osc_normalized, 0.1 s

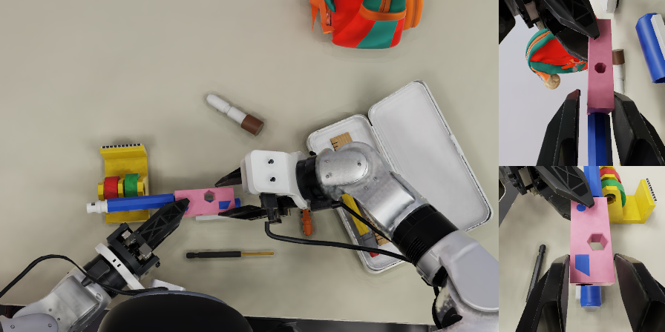R 263 -2 67, -13 89 -44, 99 17 3, 30. L 247 53 69, 74 -67 -10, 0 16 -99, 19. Camera 60 -42 913, 28 2 -96, 6 -100 0

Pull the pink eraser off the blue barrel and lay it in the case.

[0.002, 0.002, 0.002, 0.000, 0.000, 0.000, 0.99, 0.000, 0.000, 0.000, 0.000, -0.006, 0.000, 0.16]
